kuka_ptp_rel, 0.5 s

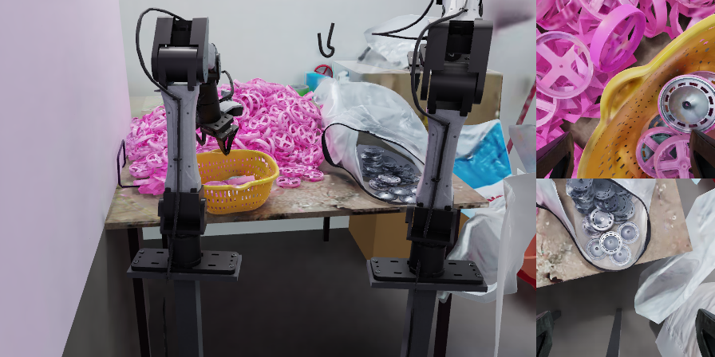R joints -14 78 99 -85 -6 -12, 274 -280 306, 44 -1 -90, -1 -100 1, 98. L joints 2 98 76 -48 3 33, 390 232 120, 34 -5 -94, -50 -86 -14, 77. Camera -869 18 554, 92 6 -38, 6 -100 1

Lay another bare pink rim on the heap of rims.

R: GRIP(98.1)
L: PTP_REL {A1 -0.59, A2 -0.48, A3 3.16, A4 -11.71, A5 2.29, A6 17.69}
L: GRIP(76.8)
